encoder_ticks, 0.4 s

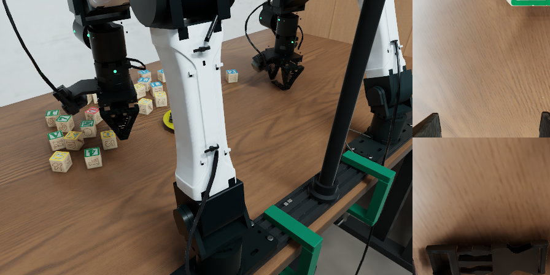R joints -13 118 78 -51 -1 -87, 357 -336 18, -1 1 -100, 95 -30 -2, 80. L joints -7 101 76 -65 0 -73, 316 217 100, -1 0 -100, 92 -39 -1, 55. Camera -212 458 456, 62 -54 -56, -65 -76 0
1900,3390,2937,1469,2032,1062,80,1966,3193,2909,1311,2043,1213,55

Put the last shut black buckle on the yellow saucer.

1903,3397,2932,1474,2038,1052,81,1966,3192,2909,1311,2043,1213,54
